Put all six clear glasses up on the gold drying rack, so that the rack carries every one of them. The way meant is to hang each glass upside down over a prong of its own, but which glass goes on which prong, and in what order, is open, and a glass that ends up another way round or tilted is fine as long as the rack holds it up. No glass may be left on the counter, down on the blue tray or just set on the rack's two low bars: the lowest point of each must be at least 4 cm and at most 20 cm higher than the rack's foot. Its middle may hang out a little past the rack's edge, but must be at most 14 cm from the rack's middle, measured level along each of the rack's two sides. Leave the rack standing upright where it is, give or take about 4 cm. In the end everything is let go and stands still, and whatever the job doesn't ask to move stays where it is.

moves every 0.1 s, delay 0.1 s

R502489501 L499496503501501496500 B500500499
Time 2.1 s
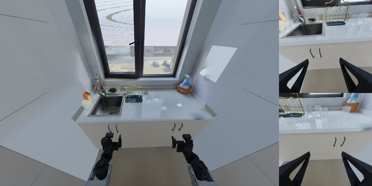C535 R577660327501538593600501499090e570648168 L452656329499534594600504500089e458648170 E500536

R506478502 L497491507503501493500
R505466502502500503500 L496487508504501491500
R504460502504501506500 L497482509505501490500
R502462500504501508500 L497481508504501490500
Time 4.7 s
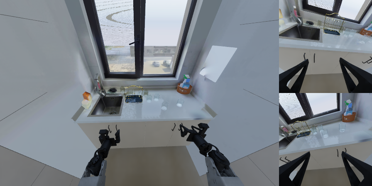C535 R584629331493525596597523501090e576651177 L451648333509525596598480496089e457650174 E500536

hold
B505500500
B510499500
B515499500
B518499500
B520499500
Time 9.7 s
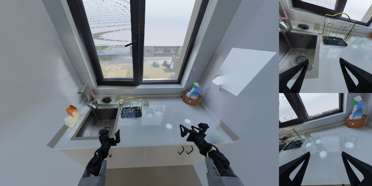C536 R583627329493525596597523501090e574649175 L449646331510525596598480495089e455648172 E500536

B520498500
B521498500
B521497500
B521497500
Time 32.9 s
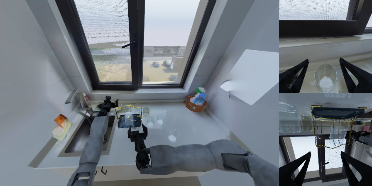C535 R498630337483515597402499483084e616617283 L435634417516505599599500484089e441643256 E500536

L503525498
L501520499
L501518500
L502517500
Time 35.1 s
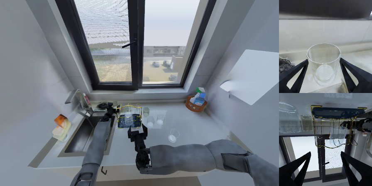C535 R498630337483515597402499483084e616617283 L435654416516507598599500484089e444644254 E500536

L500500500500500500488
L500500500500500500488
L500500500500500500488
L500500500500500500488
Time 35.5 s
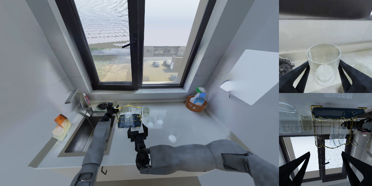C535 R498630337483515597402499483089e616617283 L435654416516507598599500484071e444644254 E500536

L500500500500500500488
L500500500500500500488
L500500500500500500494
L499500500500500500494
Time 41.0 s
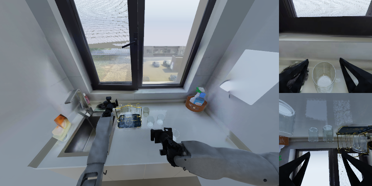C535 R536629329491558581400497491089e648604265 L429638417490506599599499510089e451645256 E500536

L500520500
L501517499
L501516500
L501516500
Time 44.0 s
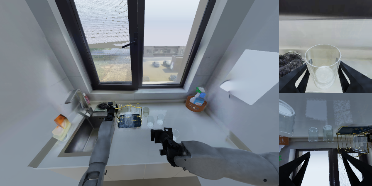C535 R536629329491558581400497491089e648604265 L429654417491507599600500509067e453645256 E500536

L500485500
L501479500
L500483501
L500486502
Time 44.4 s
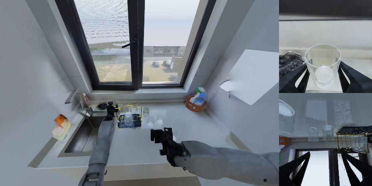C535 R536629329491558581400497491089e648604265 L430652417491510599600500509067e453645255 E500536

L499492501
L499493501
L499493501
L499493501
L499493501
L498495501
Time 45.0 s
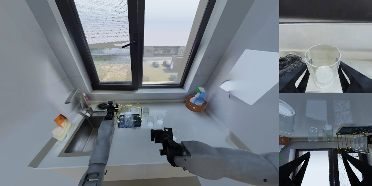C535 R536629329491558581400497491089e648604265 L431650417491509599600500509067e453645255 E500536

L499497501
L499498501
hold
hold
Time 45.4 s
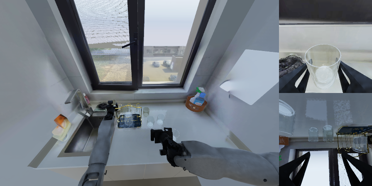C535 R536629329491558581400497491089e648604265 L430649417491508599600500509067e452645255 E500536

hold
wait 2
R509501502499500499500 L500490494
R518501504497501499500 L500479487
R531503505492502498500 L500472483502500504490
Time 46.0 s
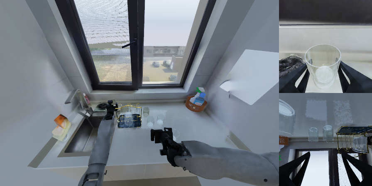C535 R537629329491559580400497491089e649603265 L430647416491508599600500509067e452646254 E500536

R539503507489503497500 L500475483503500508490
R532501506492502497500 L500486487502500507490
R532502502491502497500 L501491489502500509490
R534506496488502498500 L502491491504500513490
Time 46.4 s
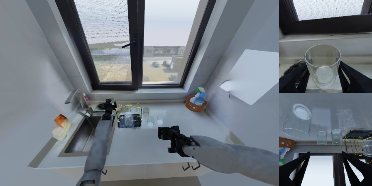C535 R550630330495569572400500494089e657595260 L429636411490503599599508510067e449647249 E500536

R530504497490502499500 L502491492504501512490
R533504494491503499500 L499491492504500511490
R532507486489502500500 L498488491505499513490
R528506485490501500500 L500489492504500512490
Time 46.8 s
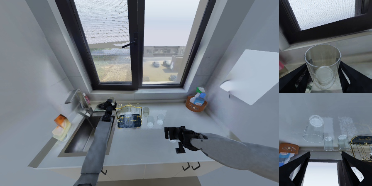C535 R561632328497579561400500496089e663587255 L430632408490495599597524511067e445647246 E500536

R526507487491502499500e513487479 L501489491504501513490
R521509487491502500500e510490482 L501487489506500516490
R511510489494501501500 L499484487507500518490
R505509492496500500500 L498485487507500518490
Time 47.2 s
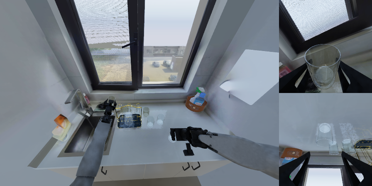C535 R569633325499585553400500498089e668582249 L431626406493487599591539512067e440647244 E500536

R502503499 L498484487507499518490
R500502499 L499484487507499518490
L501484487506500518490
L500485486506500518490
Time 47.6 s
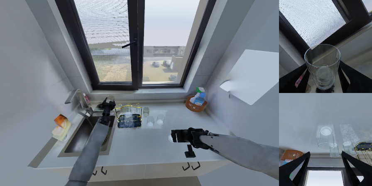C535 R571635322499587550400500498089e668581247 L432618401498474597577561517067e431645240 E500536

L498484486507500518490
L499485486507500518490
L499485486507499518490
L499485485507499518490
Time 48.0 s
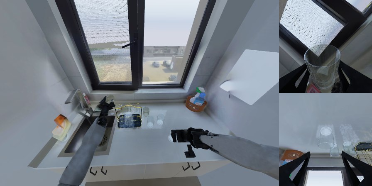C535 R571635322499587550400500498089e668581247 L432611396507466594559577524067e422643237 E500536

L500486485507500518490
L500486485507500518490
L499486484507499517490
L500486484507499517490
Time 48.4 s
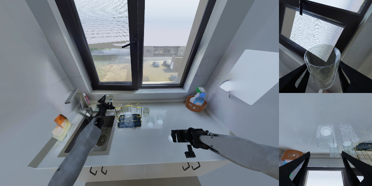C535 R571635322499587550400500498089e668581247 L433606391516460590541586531067e414639234 E500536

L501488483507499518490
L501489483507499518490
L501488482507499518490
L502489483507499517490
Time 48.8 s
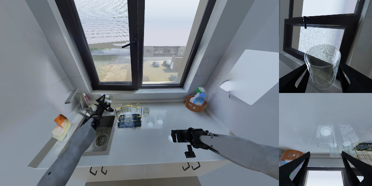C535 R571635322499587550400500498089e668581247 L435599384528456586517590541067e404634230 E500536

L503490482507499517490
L503492482507499517490
L505493481508500518490
L506494481508499518490
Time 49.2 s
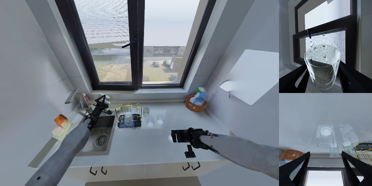C535 R571635322499587550400500498089e668581247 L437595377539456581495587549067e396628227 E500536

L507496482508499518490
L509498481508499517490
L510501483507499517490
L512502484507499517490
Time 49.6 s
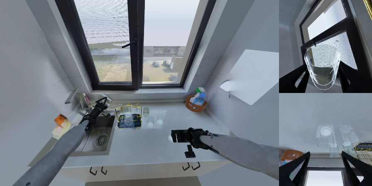C535 R571635322499587550400500498089e668581247 L442593370550460576474577558067e389622223 E500536

L513503485508499517490
L513503486509499517490
L514505488508500517490
L514506489508500517490
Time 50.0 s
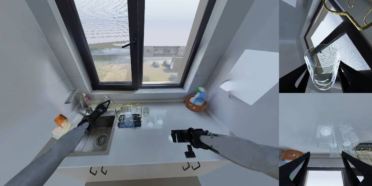C535 R571635322499587550400500498089e668581247 L448595364560467573456562565067e383616221 E500536

L514505491508499517490
L514505492509499516490
L515506493509500516490
L514507494509500516490
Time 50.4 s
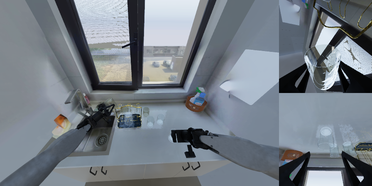C535 R571635322499587550400500498089e668581247 L455600361568476569444543570067e379611222 E500536

L513508496509499517490
L511507497509499515490
L506502498506499509490
L503501500505500507490
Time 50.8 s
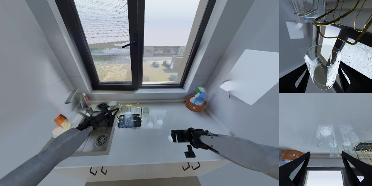C535 R571635322499587550400500498089e668581247 L461605358573487567436522574067e377608223 E500536

L502503500506500508490
L502505500506499508490
L501504501505499505490
L501501501503499503490
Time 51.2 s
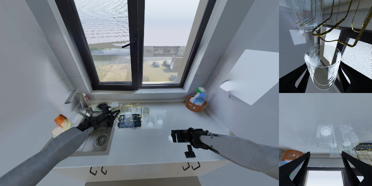C535 R571635322499587550400500498089e668581247 L463608358575492566435511575067e376606224 E500536

L500500500503500503490
L499501500504500504490
L499504501505500505490
L499502501504499503490
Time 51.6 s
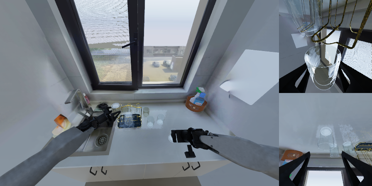C535 R571635322499587550400500498089e668581247 L464610358575495565435504576067e376606224 E500536

L498499501
L498496501e497496501
L499496501
L499495501
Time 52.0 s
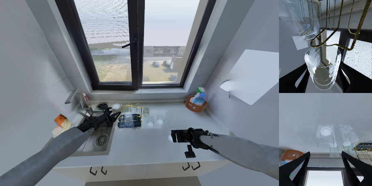C535 R571635322499587550400500498089e668581247 L464611358575497566434501575067e375605225 E500536

L498495501
hold
hold
hold
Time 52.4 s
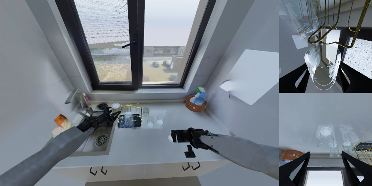C535 R571635322499587550400500498089e668581247 L463610358575495566434501575067e375605225 E500536

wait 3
R500513508 L501514499500500502490
R499526515 L501527498501500503490
R498528515 L501529498501500503490
R498528514 L500531499
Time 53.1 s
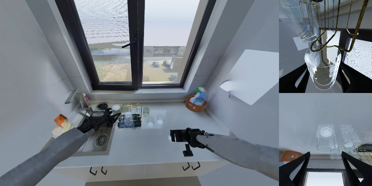C535 R571639325499587550400500498089e667583248 L463613357575496566434498575067e375605225 E500536

R499525516 L500527499e502503503
R499525514 L501525500e501501505
R499517509 L500515501
R499507504 L497507504
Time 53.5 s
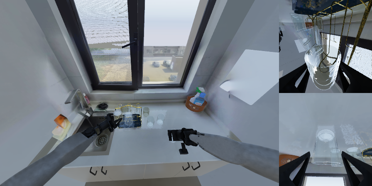C535 R570650331499587550400500498089e665588250 L464628356575497566434499575067e377607225 E500536

R499501502 L499507504
L500512502e500499505
L502512500e498497506
L501507501
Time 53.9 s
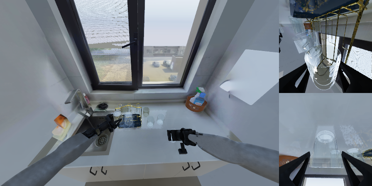C535 R570651331499587549400500498089e664589251 L464632357575497566434498575067e377608225 E500536

L496502504
L497503503
L500507501
L501508500e497495506
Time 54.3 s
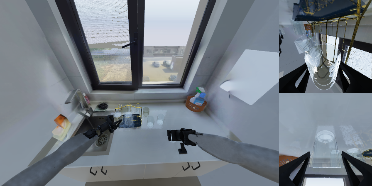C535 R570651331499587549400500498089e664589251 L463634357575497566434498575067e377608226 E500536

L502505500e497494506
L501498501
L496497503
L498499502
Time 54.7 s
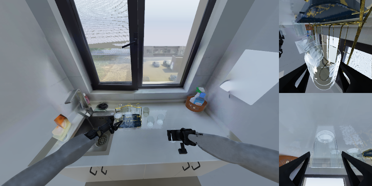C535 R570651331499587549400500498089e664589251 L464636356575496566434498575067e377607228 E500536

L500502500
L501502499
hold
hold
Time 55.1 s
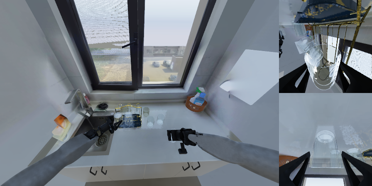C535 R570651331499587549400500498089e664589251 L463635357575496566434498575067e377607228 E500536

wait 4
R500500499500500501491 L500500500500500500519
R500500499500500501491 L501500500500500500519
R500501499500500500482 L501500500500500500514
R500501499500500500482 L499504499
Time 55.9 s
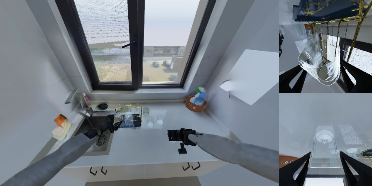C535 R569651331498587549400499497080e664589251 L464634357575496566434497575083e377606228 E500536

R499500500500500500482 L500505499
R500500499500500500482 L500504499
R500501499500500500491 L500502499
R500501499500500500491
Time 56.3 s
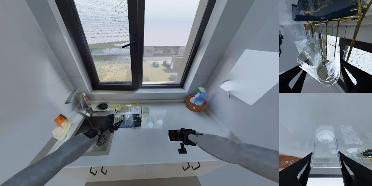C535 R570651331498587550400499497068e664589251 L463634357575495566434497575084e376606228 E500536

R500489500500500500491 L493500494
R500477500 L486499489
R498464501500501502490 L479500482
R495455506501501504490 L476499479
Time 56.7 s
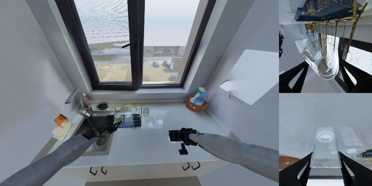C535 R569649329498589546400499498068e664588251 L460634355575495566434497575084e374603226 E500536

R496460508501501504490 L480500481
R487470507498501508490 L482500479497501496500
R476477506494502513490 L484497476495501491500e487474490
R469478508492503515490 L495498473492501488500
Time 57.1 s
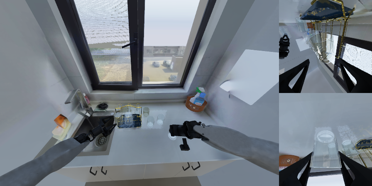C535 R566637330491590543401490501068e665584253 L452632348575493566434502575084e369594221 E500536

R465477511493503516490 L505499473490501487500
R466479511493503516490 L515495476490501485500
R466480509493503516490e487513515 L521495477490501484500
R467481509493502515490e486515515 L522495480490502484500
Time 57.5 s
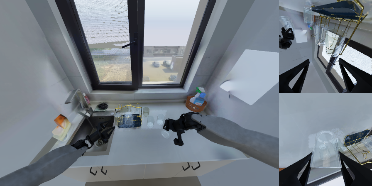C535 R555631331475591533404471507068e662586258 L453630340574488567436521574084e366589218 E500536

R465484507492502516490 L523496483489502484500
R465488504490502517490 L526496485489502484500
R467484506491503517490 L528495486490502483500
R468482507492503516490 L528495487490503483500
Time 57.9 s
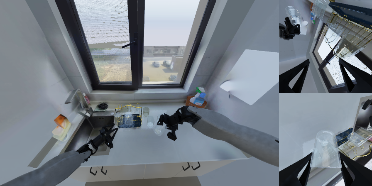C535 R541625333455587521414451516068e656592264 L463627333571480567447547570084e368592216 E500536

R467482507492502516490 L528495488490503483500
R466483505492502517490 L527495489490503484500
R466482505492502517490 L528495489490503483500
R467483503491502516490 L528495489490504483500
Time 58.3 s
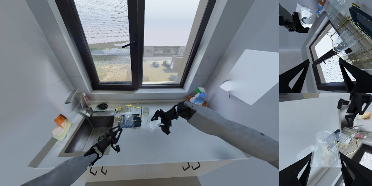C535 R529619335438577513427437526068e651596268 L473624329568473568462567564084e371599214 E500536

R467483502491502517490 L528495489490504483500
R467483502492502517490e481521505 L527495489491504483500
R471486501492502515490e482520504 L524496489492503485500
R478490499494501511490 L517498492494502489500
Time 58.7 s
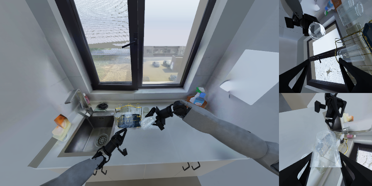C535 R517613336423564506443427537068e646602270 L483622325565467568482581556084e376608212 E500536

R484493499496500508490 L515497494495503491500
R488491501498501507490 L514497495495503491500
R489490502498501506490 L513497495496502492500e512515494
R490491501498500505490 L512497495497502493500e511514494
